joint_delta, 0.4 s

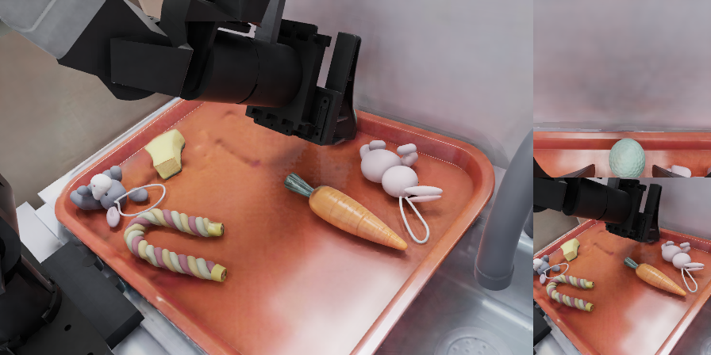R joints -17 88 26 23 -14 -11, 334 -67 31, 80 2 -60, 2 -100 0, 62. Camera 45 -373 347, 41 63 -66, 69 -69 -24

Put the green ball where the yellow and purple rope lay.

R505558518554513515499
